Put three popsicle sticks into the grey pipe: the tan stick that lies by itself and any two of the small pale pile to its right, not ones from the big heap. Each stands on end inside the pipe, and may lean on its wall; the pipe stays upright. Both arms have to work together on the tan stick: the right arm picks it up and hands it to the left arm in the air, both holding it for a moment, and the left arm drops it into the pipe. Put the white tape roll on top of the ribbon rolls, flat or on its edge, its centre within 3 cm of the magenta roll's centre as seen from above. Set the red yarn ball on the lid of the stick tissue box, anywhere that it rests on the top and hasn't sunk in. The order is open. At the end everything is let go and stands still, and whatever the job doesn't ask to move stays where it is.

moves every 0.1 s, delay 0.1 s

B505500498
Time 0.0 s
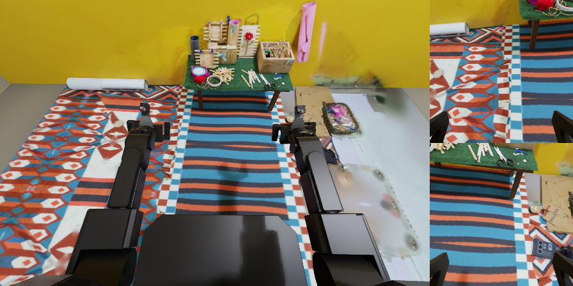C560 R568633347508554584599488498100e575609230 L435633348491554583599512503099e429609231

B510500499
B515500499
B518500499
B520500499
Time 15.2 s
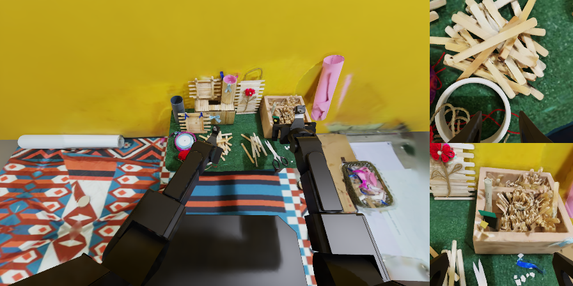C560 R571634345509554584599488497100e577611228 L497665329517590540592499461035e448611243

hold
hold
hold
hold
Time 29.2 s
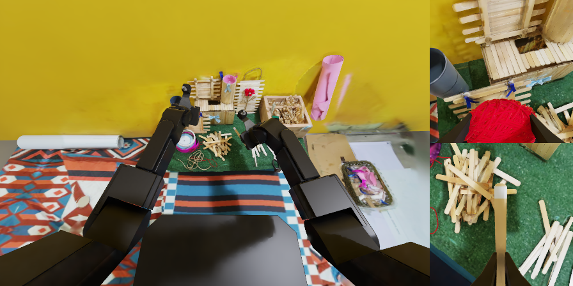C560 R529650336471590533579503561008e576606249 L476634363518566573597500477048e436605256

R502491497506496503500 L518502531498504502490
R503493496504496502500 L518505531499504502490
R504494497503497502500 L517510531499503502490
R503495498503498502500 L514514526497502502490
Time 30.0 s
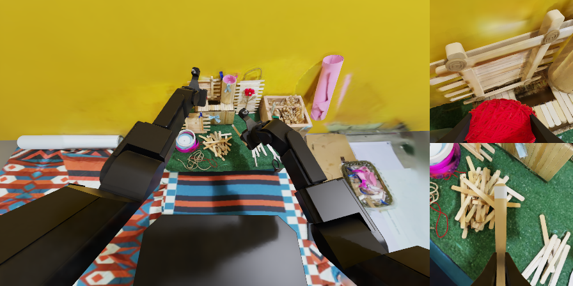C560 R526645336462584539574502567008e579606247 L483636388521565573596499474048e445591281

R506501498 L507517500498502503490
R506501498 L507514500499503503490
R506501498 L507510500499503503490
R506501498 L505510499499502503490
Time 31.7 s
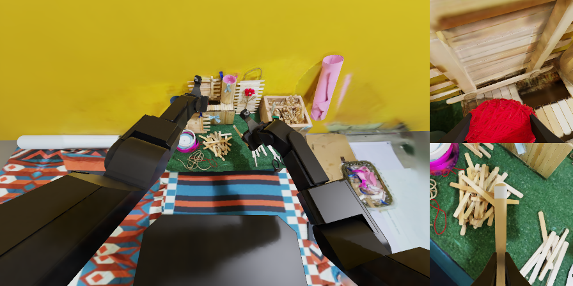C560 R528645336462584539574502567008e580606246 L484646389521566572596498474048e448586286

L505500499500503502490
L506501498500503502490
L504500499500502503490
L504500499500502503490
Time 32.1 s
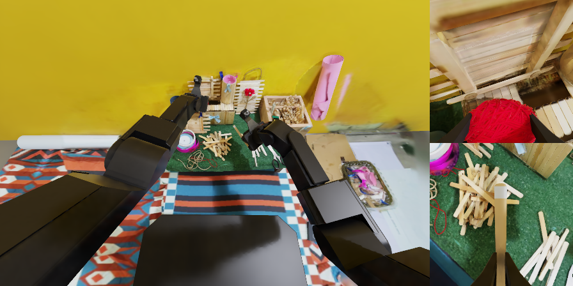C560 R528645336462584539574502567008e580606246 L484646389521566572596498474048e448586287

L505499499501503502490
L505500499501503502490
L504501499500502503490
L504501498500502503490
L505500499500503502490
L505500499500503502490
L504500499501502503490
L504500500501502503490
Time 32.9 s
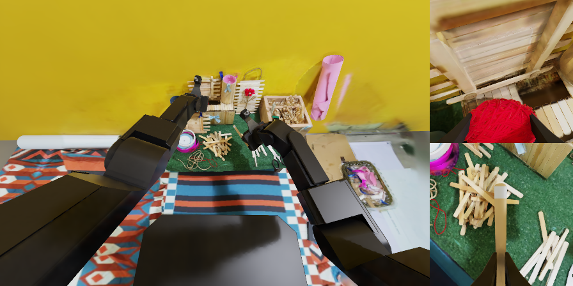C560 R528645336462584539574502567008e580606246 L484646389521566572596498474048e448586287

L505500499500503502490
L505500499500503502490
L504500499500502503490
L503500499500502503490
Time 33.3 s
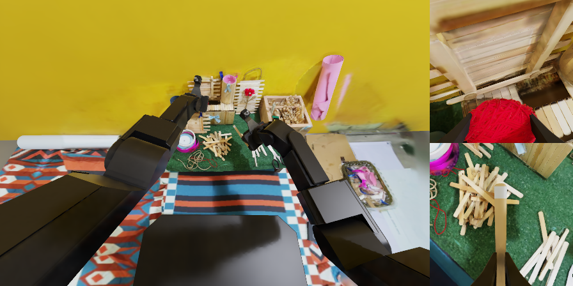C560 R528645336462584539574502567008e580606246 L484646389521566572596498473048e448586287

L504500499501502503490
L504500499501502503490
L505501499500503502490
L506501498500503502490
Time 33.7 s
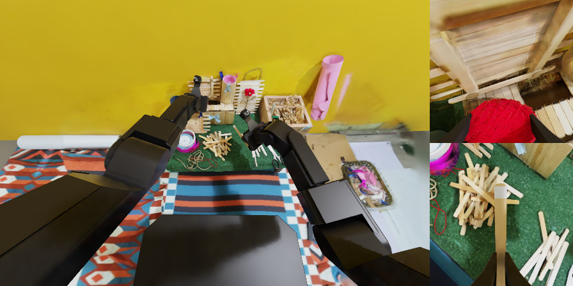C560 R528645336462584539574502567008e580606246 L483646389521566572597498474048e448586287

L504500499500502503490
L504500499500502503490
L505500499501503502490
L506500499501503502490
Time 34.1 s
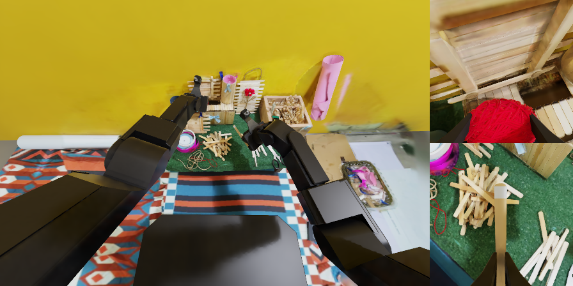C560 R528645336462584539574502567008e580606246 L484646389521566572597498474048e448586287

L504500499500502503490
L504500499500502503490
L505500499500503502490
L505500499501503502490
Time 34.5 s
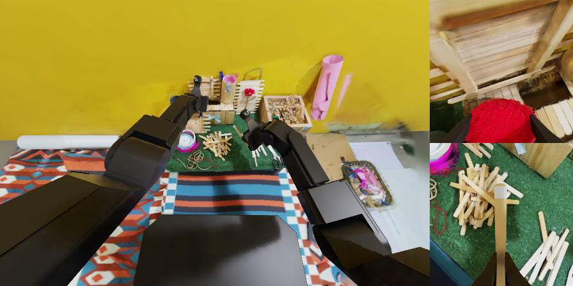C560 R528645336462584539574502567008e580606246 L484646389521566572596498474048e448586287

L504500499501502503490
L504500499500502503490
L505500499500503502490
L505500499500503502490
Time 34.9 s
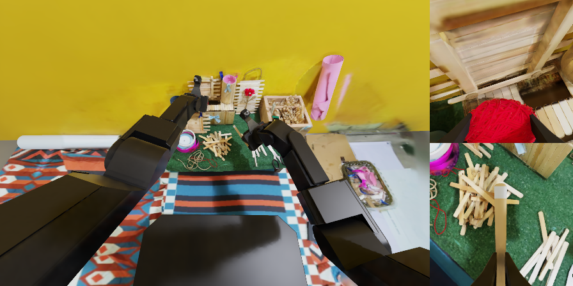C560 R528645336462584539574502567008e580606246 L484646389521566572596498474048e448586287

L504500499501502503490
L503500500501502503490
L505500499500503503490
L505500499500503503490
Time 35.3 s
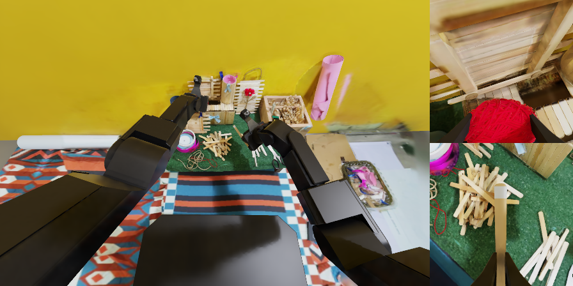C560 R528645336462584539574502567008e580606246 L484646389521566572596498474048e448586287

L505500499500502502490
L505500499500502502533
L505500499501503503533
L505500499501503503528
L505500499500502502508
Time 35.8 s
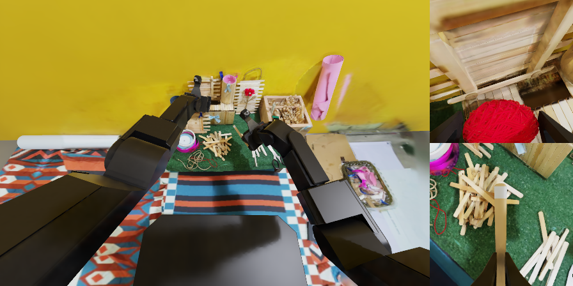C560 R528645336462584539574502567008e580606246 L484646389521566572596498474075e448586286

L504500499500502502500
L505500499500503503500
L505500499501503503500
L504500499501502502500
L505500499500502502500
L504494495500503503500
L503486493500503503500
R494498501502498501500 L501473488502503501500
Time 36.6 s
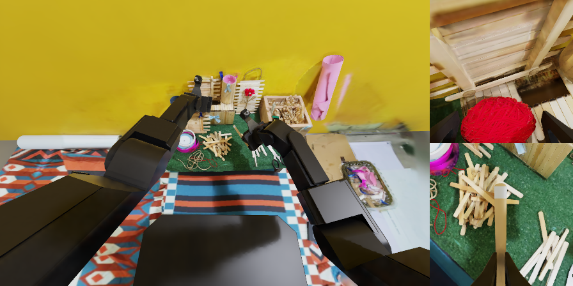C560 R528645336462584539574502567008e580606246 L485645388521568570596498473078e448587285

R489496502503497502500 L494468484502502501500
R491497501502497501500 L494475489504502501500
R485494502504496503500 L499475486502504497496
R479492504506495504500 L500476476497506493500
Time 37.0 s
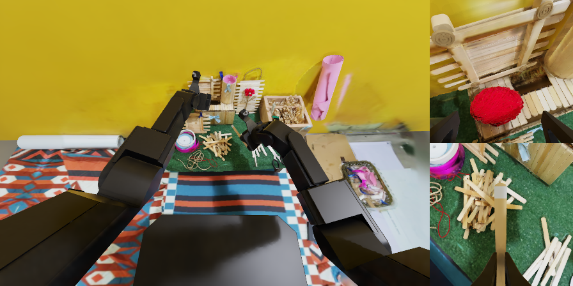C560 R525644336459581541572502569008e580606247 L484637382523568569596497471078e443594277

R483494503504496503500 L494481480499503495500
R481493502505495503500 L489485479498503493493
R475491504506494505500 L494483472494507489493
R471490504507494505500 L491482467494507489489
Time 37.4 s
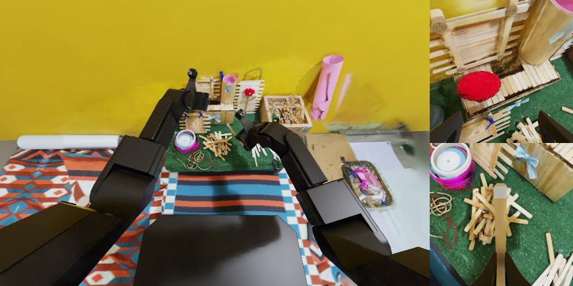C560 R520642336452576544568500574008e580606247 L485630373538569561591482464070e438598270

R470488507507494505500 L488484467494507489493
R468488505507493506500 L491484467494507488490
R470489506507493506500 L491484467494507488493
R471492505506493505500 L492484466494507488489
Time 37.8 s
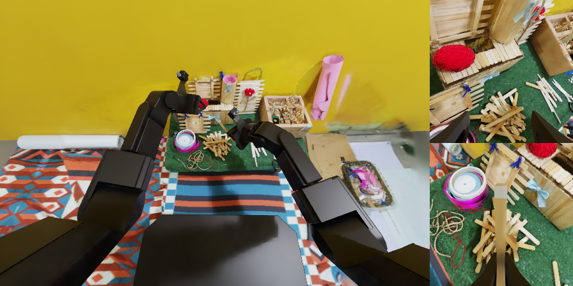C560 R512639338444568547562497578008e579606249 L484625361555567549583463458059e433601263

R471492505506494504500 L491485467494507489493
R473492505506494504500 L494489469494507490491
R475492504505495504500 L497492472494506491494
R485496503502497502500 L507502483496504494495
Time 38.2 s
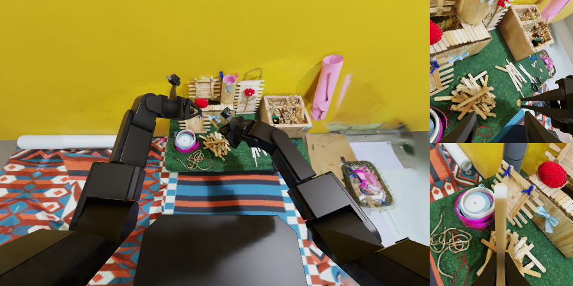C560 R504635339436559549556493583008e577605252 L483618348573559535568443454046e430604256

R490498502 L513509493498502497500e495499500
R492498502 L511509497498502498500e493497503
R492498502 L514515495497504503500
R492497502 L513515499498502503500
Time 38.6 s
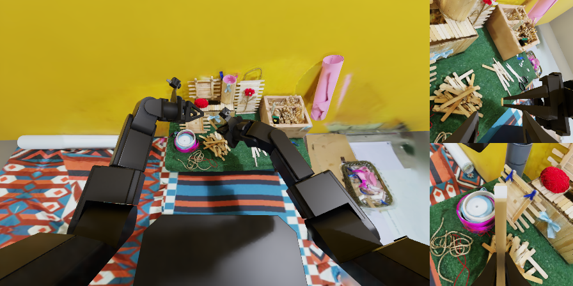C560 R502635339434557548554493584008e577605252 L486618344579553531561435455041e429604254

R492497502 L517512500499503502500
R492497502 L517511498499503502500
R492497502 L518510497499504502500
R492497502 L516509497499504502500
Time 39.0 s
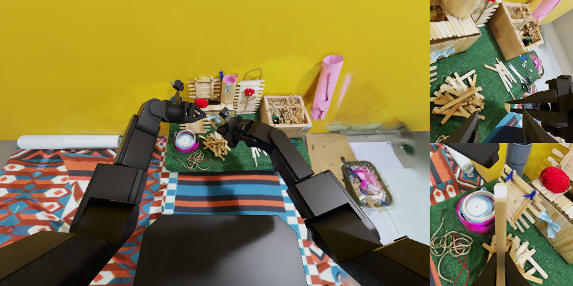C560 R502635339434557548554493584008e577605252 L488621345578554531562435456041e430604255

R494498502 L515508499499503502500
R497500501 L515508498500503501500
L516508497500503501500
L513508496499503502500
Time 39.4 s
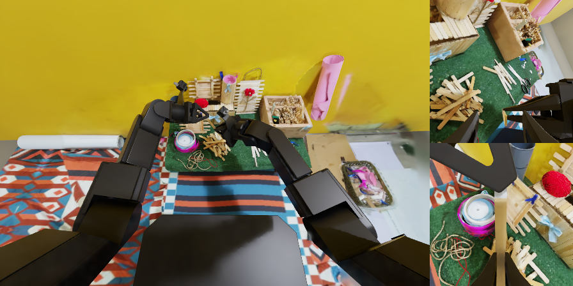C560 R500634340433557548554493584008e575605253 L490623346579553531562435455041e431604256

L511505496499503502500e497497504
L509504496499503502500e497497504
L507504495500504503500
L504504496500503502500
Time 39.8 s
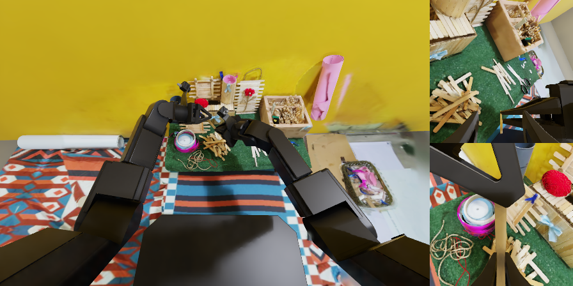C560 R500635340433557548554493584008e575605253 L493623346579554531562435455041e432604257

L504504496499502502500
L504505496499502502500
L504504496500503502500
L504504496499503502500
L504504496499502502500
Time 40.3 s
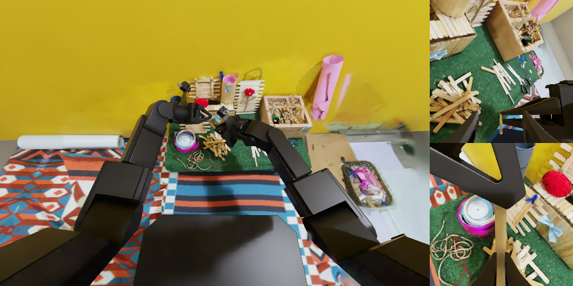C560 R500635340433557548554493584008e575605254 L493623346579554530561435455041e432604257

L504504496500502502500
L504504496500503503500
L504504496499503503500
L504504496499502502500
L504504496500502502500
L504504496500503502500
L504504495500503502500
L504505496499503503500
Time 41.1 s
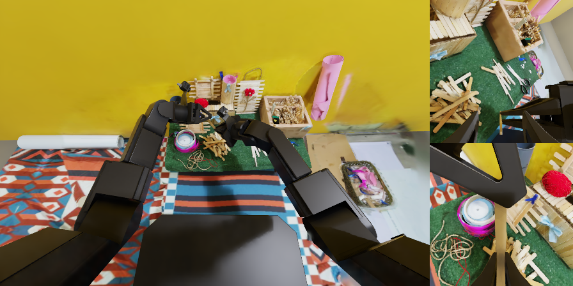C560 R500635340433557548554493584008e575605254 L493623346579553530561435455041e432604257

L503505496499502503500
L504504496500502502500
L504504496500503502500
L504505495499503502500
L504505495499502503500
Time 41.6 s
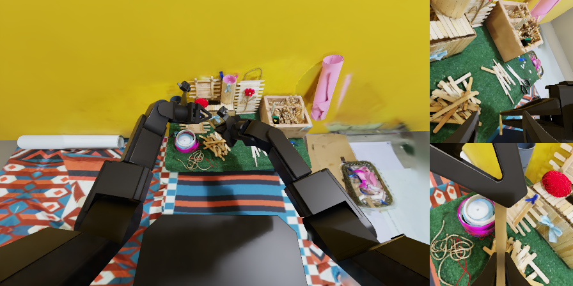C560 R500635340433557548554493584008e575605254 L493623346579553531561435455041e432604257

L504505496500502502500
L505504495500503502500
L504505495499503503500
L504505495499503502500
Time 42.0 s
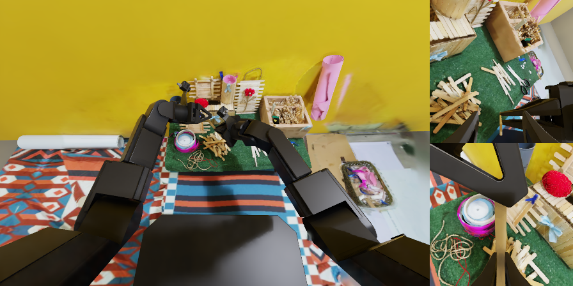C560 R500635340433557548554493584008e575605254 L493623347579553531561435455041e432604257

L504504495500503502500
L504505496499502503460
L504505496499502503460
L504504495500503502474
L505503495500503502495
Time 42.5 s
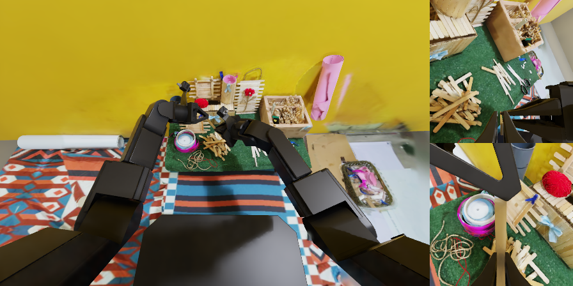C560 R500635340433557548554493584008e575605254 L493623347579554531562435456003e432604257

L504504495500503502500
L504504495500503502500
L504505495499503503500
L504505495499502502500
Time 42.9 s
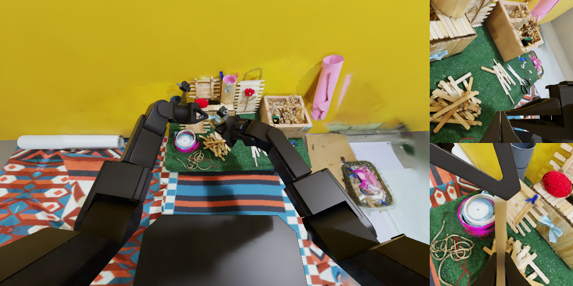C560 R500635340433557548554493584008e575605254 L493623346579554531561435455000e432604257

L504504496500503502500
L504504495500503502500
L504505496499502502500
R500500500500500500514 L504504496499502502500
R500500500500500500513 L505504495500503502500
R500500500500500500508 L505504495500503502500
L504505495499502502500
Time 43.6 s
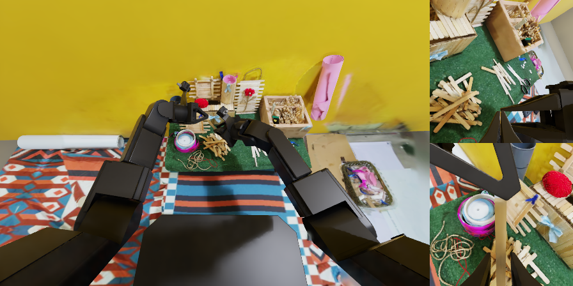C560 R500635340433557548554493584019e575605254 L493623346579554531561435455001e432604257

L504505496499502502500
L504504495499503502500
R505495497 L502502499500501505500
R510490493 L499500503501499507500
R524488490498504499500 L495494508503496510500
R539490488496507497500 L492488514504494513500
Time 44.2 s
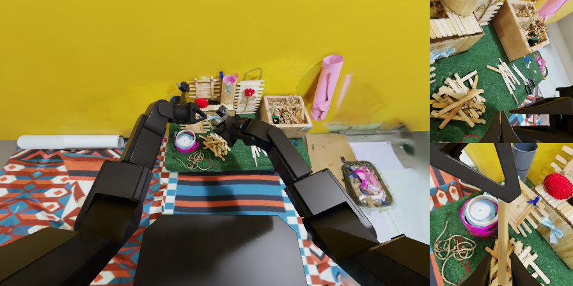C560 R500632339433558547553493584019e576605253 L490625348574558533567438459001e432604257

R536497490497506497500 L498487509504497510500
R534506496496508496500 L497486511505497511500
R534513499492512495500 L492488514504494514500
R528512498494509497500 L498487510504497509500
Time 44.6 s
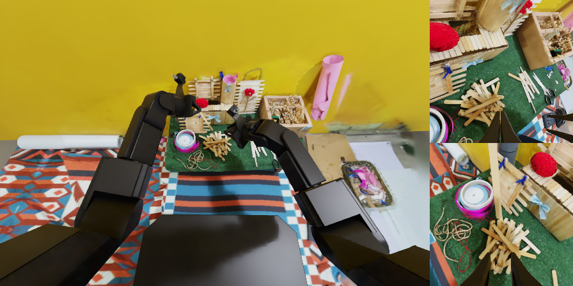C560 R511632336441565549561496579019e580606247 L484621354560567543580450466001e432603259

R529513497494509497500 L499485511505497510500
R536517498491511495500 L494489514503494515500
R530513498494509496500 L501488510503497510500
R531515497494509495500 L502484512504497510500
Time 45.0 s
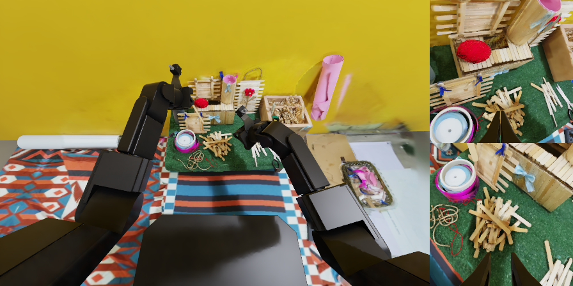C560 R520637336451572549571500571019e580607244 L478617361544573552590464474001e432601263

R537519496491512494500 L496488513504494513500
R531515497493509496500 L504489510503498509500
R531517497493509496500 L503488511503497510500
R538522497490512494500 L497489515503493514500
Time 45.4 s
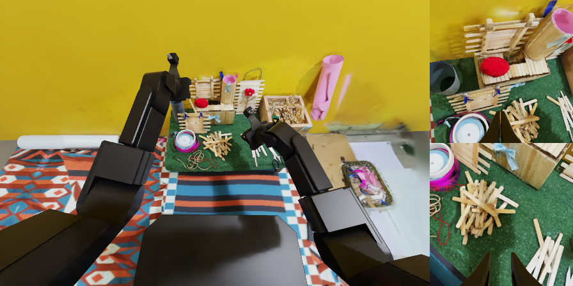C560 R528641336459578548578502563019e580607242 L474613366530575558595476482001e433599267

R532518497492509495500 L504491510502497509500
R531517496493509495500 L500492514502498509500
R536519497491511494500 L488497518501495512500
R532517497492510496500 L491497516501496510500
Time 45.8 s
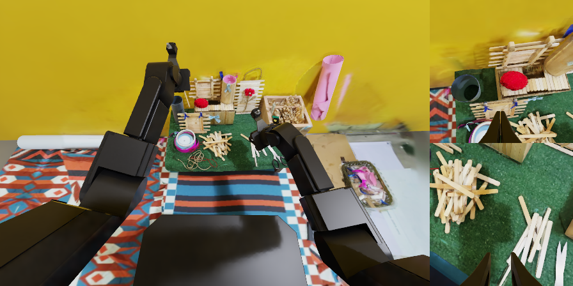C560 R538647336471586543586503551019e580607242 L468608373511576564599492493001e434595273

R534518498492510495500 L488497517501498507500
R539519498491512493500 L482503518500500506500
R532514500493509495500 L485504514499500505500
R527517500495507497500 L483503510499499504500
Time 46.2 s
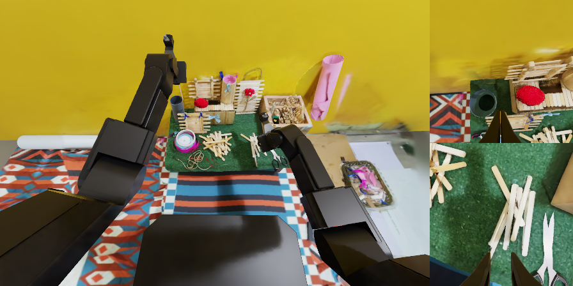C560 R548654334482591536592503539019e581607242 L464606379504575567600498497001e434592278

R527523499495508496500 L487504509
R528525496494507496500 L488503508
R520522496496505498500 L490501504
R516518498499503498500 L494501501
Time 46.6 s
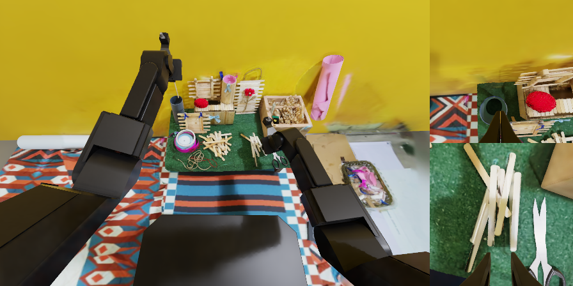C560 R554661334488594531595502532019e581607243 L459607383502575566600500497001e432589280

R514517498499502498500 L497502500
R512515497498502499500 L497501500
R511510498 L497501500
R509508499 L497501500
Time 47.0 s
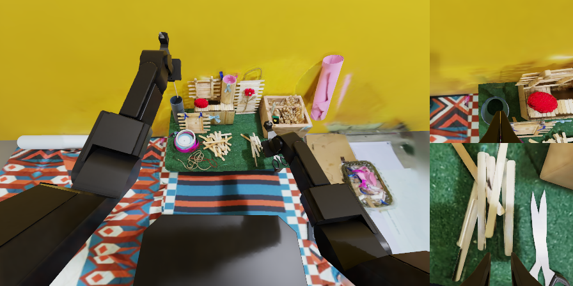C560 R557668333489595530596502529019e581607244 L459607384501575566600501498001e432588281

R508507499 L497501500
R509508498 L497501500
R508508498 L498501500
R508509498
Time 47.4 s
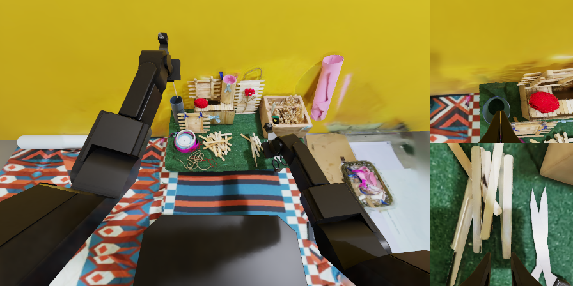C560 R557670333489595530596502528019e581606244 L458607384501575566600501498001e431588280

R507506499
R506503499
R505501500
R505500500
